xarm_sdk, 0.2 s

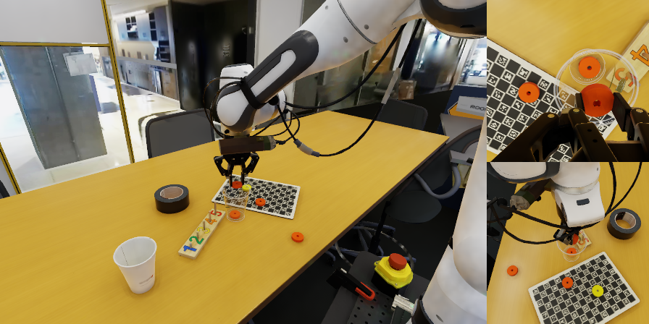R 565 -31 136, 1 -3 -100, 57 82 -2, 35. Camera 106 463 527, 60 -68 -43, -74 -67 2
arm.set_servo_cartesian([565.1, -30.9, 135.8, -179.0, 1.7, 145.1])
arm.set_gripper_position(338)

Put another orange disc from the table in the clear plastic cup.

arm.set_servo_cartesian([565.8, -27.7, 135.0, -179.7, -0.1, 144.7])
arm.set_gripper_position(197)
